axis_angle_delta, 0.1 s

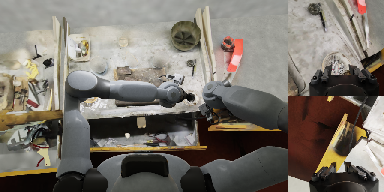R 319 -418 190, 7 -52 -85, 91 39 -16, 21. L 429 -257 67, 24 -50 -83, -44 -82 37, 45. Camera 44 2 1150, 34 -1 -94, -3 -100 0

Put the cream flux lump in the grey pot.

right position: 0.0 0.0 0.0; rotation: 0.34 -0.26 0.90 0.1; gripper: 2.0
left position: -1.5 1.2 0.2; rotation: 0.63 0.53 0.58 0.8; gripper: 4.6
